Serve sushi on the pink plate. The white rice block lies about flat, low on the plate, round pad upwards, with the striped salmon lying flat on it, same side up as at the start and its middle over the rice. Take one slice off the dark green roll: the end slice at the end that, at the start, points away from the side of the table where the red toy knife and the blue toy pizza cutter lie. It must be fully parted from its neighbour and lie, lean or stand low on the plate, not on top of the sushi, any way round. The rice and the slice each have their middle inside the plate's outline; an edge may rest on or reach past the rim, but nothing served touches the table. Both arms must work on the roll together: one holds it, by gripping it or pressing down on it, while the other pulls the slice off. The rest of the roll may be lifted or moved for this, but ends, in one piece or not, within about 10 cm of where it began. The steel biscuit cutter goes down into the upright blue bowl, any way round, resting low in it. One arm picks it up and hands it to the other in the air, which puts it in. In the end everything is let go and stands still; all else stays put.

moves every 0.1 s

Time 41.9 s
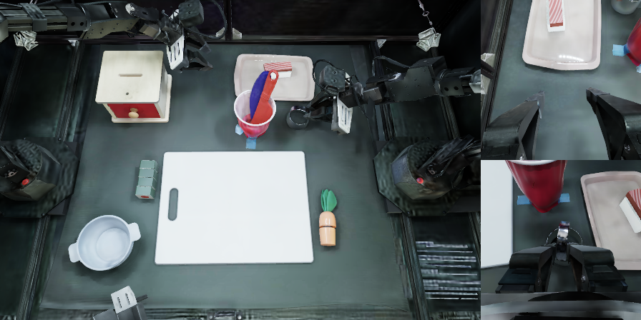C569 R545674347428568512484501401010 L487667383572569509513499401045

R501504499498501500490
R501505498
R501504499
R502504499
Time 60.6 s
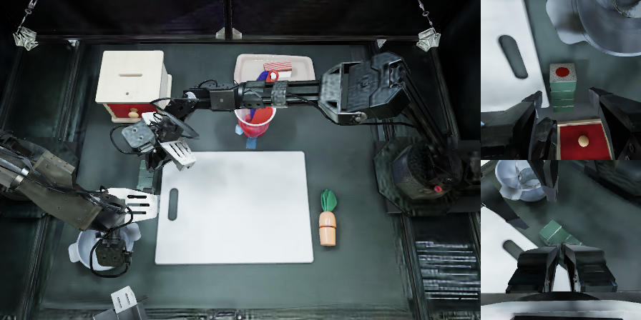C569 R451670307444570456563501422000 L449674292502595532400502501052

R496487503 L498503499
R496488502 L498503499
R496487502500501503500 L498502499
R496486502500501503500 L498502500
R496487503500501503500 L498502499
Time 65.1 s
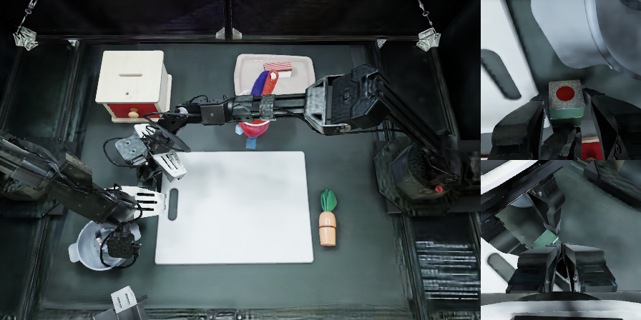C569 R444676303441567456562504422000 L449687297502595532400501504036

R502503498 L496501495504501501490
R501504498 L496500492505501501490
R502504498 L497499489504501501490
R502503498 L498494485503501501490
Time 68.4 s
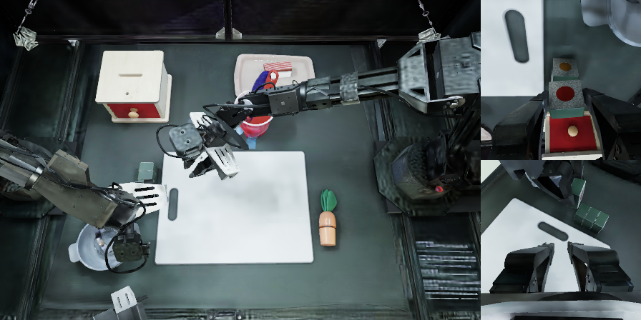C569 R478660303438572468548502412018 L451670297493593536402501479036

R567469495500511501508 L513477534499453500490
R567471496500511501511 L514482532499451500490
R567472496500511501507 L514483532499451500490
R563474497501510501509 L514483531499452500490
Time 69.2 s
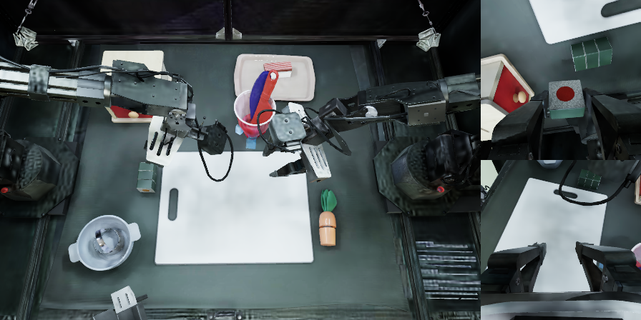C569 R518647302434573482527502404037 L459659321465594506487502401036

R505495498 L518489531498452499490
R500498498 L520491531499452499490
R498497498 L521493530499452499490
R499497498 L523496530499453498490
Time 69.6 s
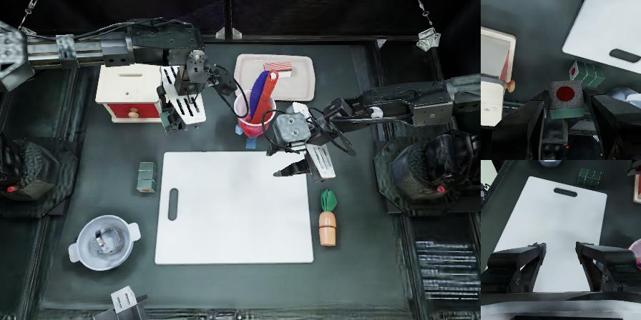C569 R519647302434573483527502404037 L465657332469594485547502412036

R498496498 L525499531500453498490
R498497498 L525501531500452498490
R498497498 L525501531499452498490
R497497498 L526500531499452498490
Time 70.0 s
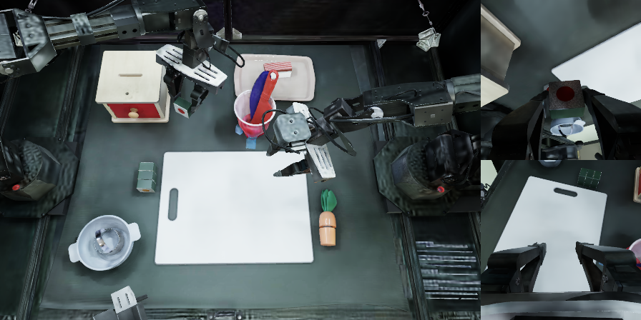C569 R519647302434573483527502404037 L472658342483594470589502455036

R498497498 L525501533500453498490
R498497497 L526500532500453498490
R498496498 L526500532500453498490
R498497498 L527501532500453498490
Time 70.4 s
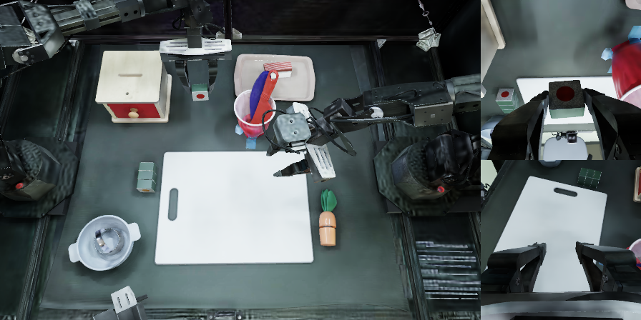C569 R519647302434573483527502404037 L480660352502594467599503515036

R498497498 L527501533501453498490
R498497498 L530504534501453498490
R498497498 L533506534500453498490
R497496498 L538512534500453498490
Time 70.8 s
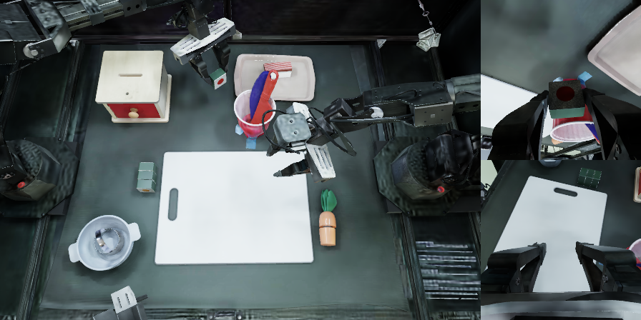C569 R519647302434573483527502404037 L491664364520595475572503569036

R497496498 L543514533501454498490
R498497498 L546517532501457498490
R498497498 L547519531501460498490
R497496498 L539514520501471498490
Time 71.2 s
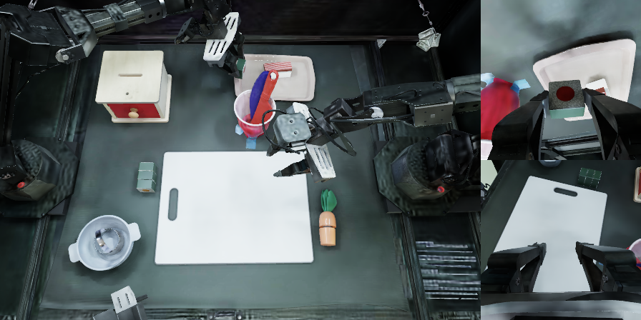C569 R519647302434573483527502404037 L506673376530595489524503597036

R498497498 L530508513501481498490
R497496497 L519498504502491498490
R497496498 L510494500502497499490
R498497498 L506492498
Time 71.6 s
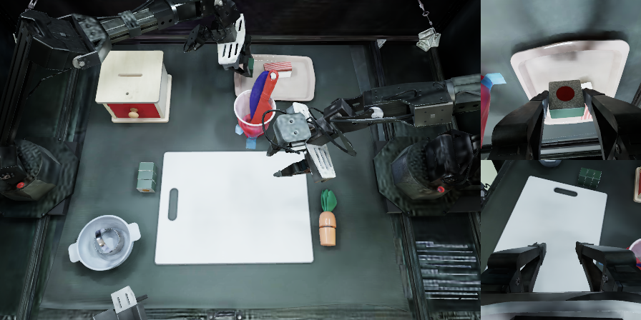C569 R519647302434573483527502404037 L511676379531595494511502599036

R497496498 L505491497
R498497498 L504492497
R497496498 L504492497
R497497499 L505491496
R498497499 L505492496
R498497498 L504492496
R498497498 L504492496
R498497498 L505492496
R498497498 L505491496
R497496498 L504494496
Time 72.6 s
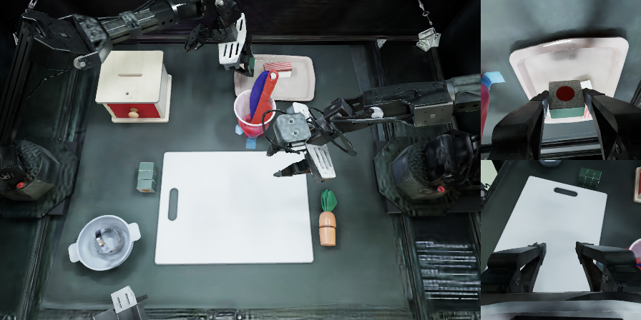C569 R519647302434573483527502404037 L511676379531595495512502599036

R498497498 L503492497
R498497498 L503492498
R497496498 L503493497
R498496498 L503493497
R497496498 L503494497
R498497498 L503494497
R498497498 L502494497
R498497498 L502494498
R497497498 L502494498
R498497498 L502493498
R497496498 L503493497
R498497498 L502494497
R498497498 L504492497
R498497498 L503493498
R497496498 L503493498
R497496498 L503505497
R497496498 L503517497
R498497499 L502524496
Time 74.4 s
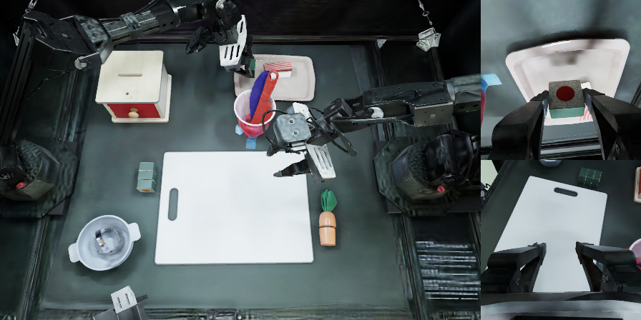C569 R519647302434573483527502404037 L512679380532595496511501599036

R498497498 L501523495
R497497499 L501518494
R498497498 L501514495
R498497499 L500508495
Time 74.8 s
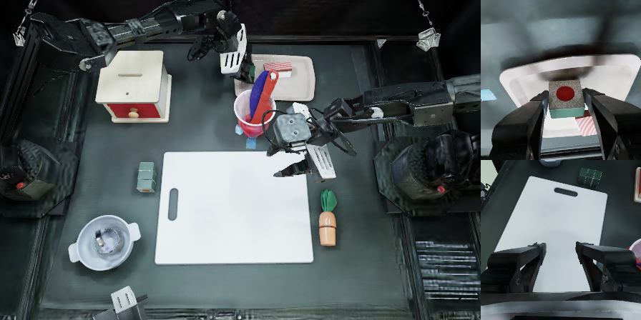C569 R519647302434573483527502404037 L512685380532595496511501599036

R498497499 L501504494
R497496499 L500500495499501500515
R498497499 L500501495499501500515
R497497499 L500500495500501500513
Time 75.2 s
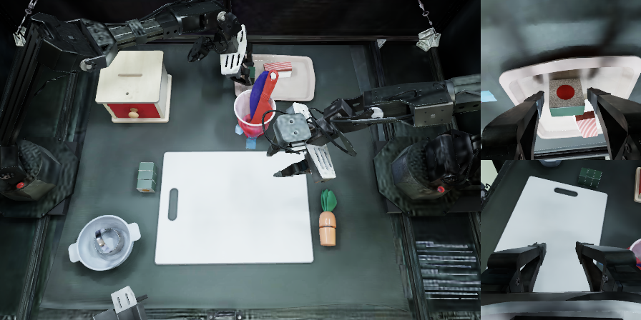C569 R519647302434573483527502404037 L512685379532595495511501599048

R498497499 L499501496
R498497499 L500499496
R498497499 L500499495
R498497499 L500498496
R498497499 L501498495
R498497499 L501497496
R498497499 L502480497
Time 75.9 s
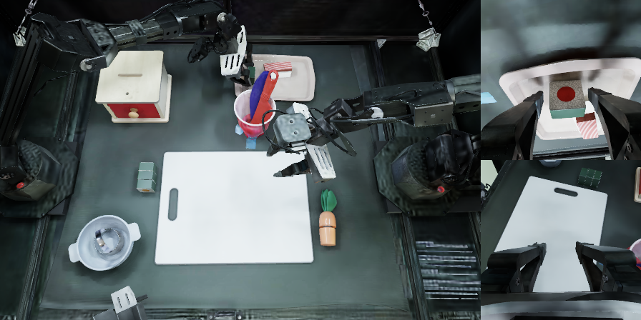C569 R519647302434573483527502404037 L512686379532595495511501599049

R498497499 L503464497501501498500
R498497498 L502453499501501497500
R498497499 L499447501502500497500
R498497499 L488451502
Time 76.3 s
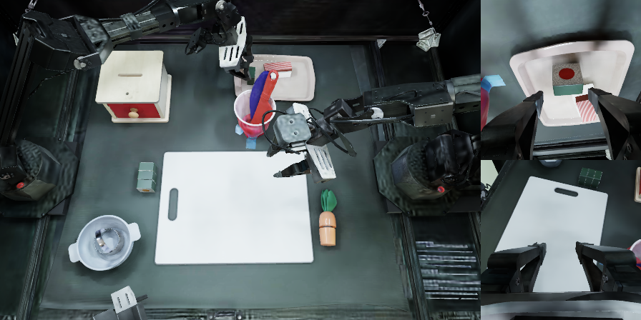C569 R519647302434573483527502404037 L511676378532595495512502599049

R498497499 L479456502501499498500
R498497500 L478465503
R497496500 L480474502
R498497500 L488481501
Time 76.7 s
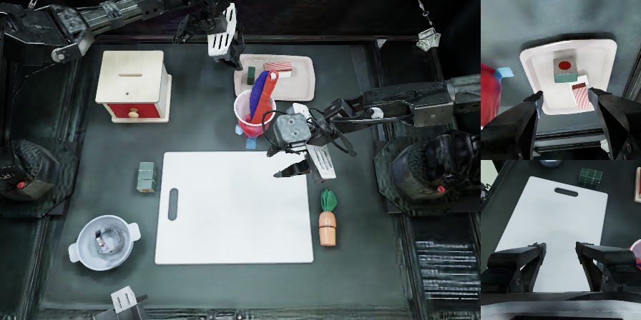C569 R519647302434573483527502404037 L505668379532595495511501599049

R497497500 L494486500
R498497499 L496490500
R498497499 L498489500
R498497500 L498490500
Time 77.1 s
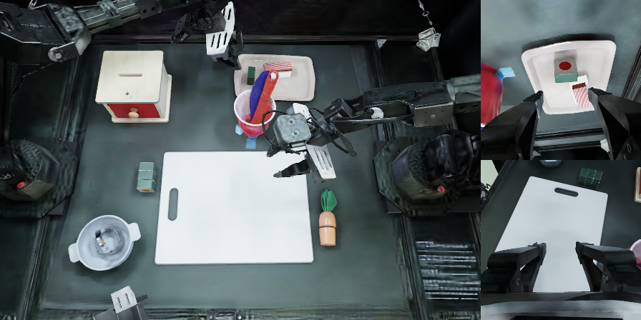C569 R519647302434573483527502404037 L505667379532595495511501599049

R498497500 L498489500
R498498500 L498490500
R498497499 L498490500
R498497499 L498489500
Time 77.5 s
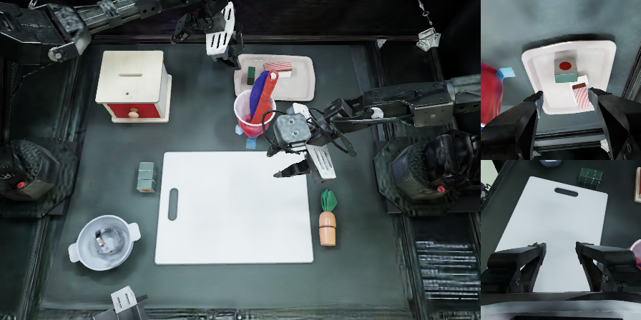C569 R519647302434573483527502404037 L505667379532595495511501599049

R498497500 L498490500
R498497500 L498489500
R498497500 L498490500
R498497499 L498490500
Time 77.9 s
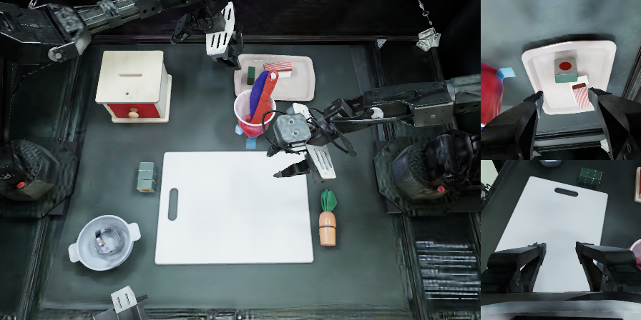C569 R519647302434573483527502404037 L505667379532595495511501599049

R498497500 L498490500
R497497499 L498490500
R498497500 L499489499
R498497499 L498490500
R498497500 L498490500
R498497500 L498490500
R498497500 L498489501
R498497500 L498489500
R498497500 L498490500
R498497500 L498490501
done
